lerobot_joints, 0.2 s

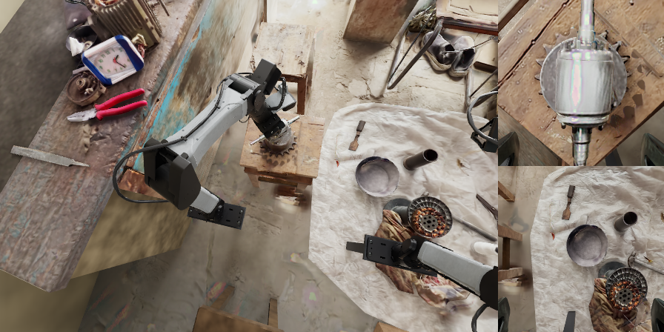R joints -13 77 97 -83 -6 -12, 280 -356 315, 47 0 -89, 1 -100 1, 98. L joints -21 91 77 -60 7 23, 312 167 166, 21 -22 -95, -71 -71 0, 80. Camera -24 87 797, 27 17 -95, 22 -97 -11
{"right_j1.pos": -12.7, "right_j2.pos": 77.3, "right_j3.pos": 97.4, "right_j4.pos": -82.8, "right_j5.pos": -5.7, "right_j6.pos": -12.1, "right_grip.pos": 100, "left_j1.pos": -21.1, "left_j2.pos": 90.7, "left_j3.pos": 77.0, "left_j4.pos": -60.1, "left_j5.pos": 7.1, "left_j6.pos": 22.8, "left_grip.pos": 81}

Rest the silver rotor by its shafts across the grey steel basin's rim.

{"right_j1.pos": -12.7, "right_j2.pos": 77.3, "right_j3.pos": 97.4, "right_j4.pos": -82.8, "right_j5.pos": -5.7, "right_j6.pos": -12.1, "right_grip.pos": 100, "left_j1.pos": -21.5, "left_j2.pos": 91.2, "left_j3.pos": 76.9, "left_j4.pos": -59.0, "left_j5.pos": 8.0, "left_j6.pos": 23.1, "left_grip.pos": 81}
